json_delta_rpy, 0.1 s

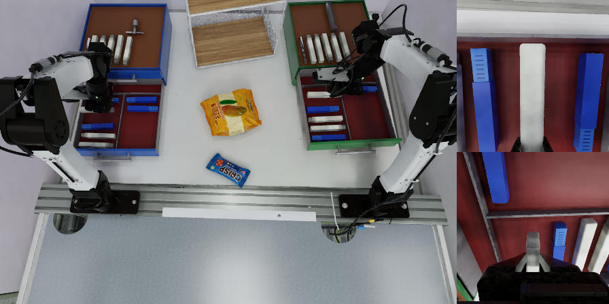R 348 -296 100, -1 31 -95, -100 -3 1, 15. L 300 452 66, 1 31 -95, 100 1 1, 15. Camera -162 28 898, 35 1 -94, 1 -100 0

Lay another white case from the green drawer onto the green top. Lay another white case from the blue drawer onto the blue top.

{"right": {"position": {"x": 4.7, "y": -2.3, "z": 10.0}, "rotation": {"roll": 0.0, "pitch": 0.0, "yaw": -3.2}, "grip": 0.00}, "left": {"position": {"x": 6.9, "y": -3.6, "z": 14.6}, "rotation": {"roll": -0.1, "pitch": 0.0, "yaw": -3.2}, "grip": 0.00}}
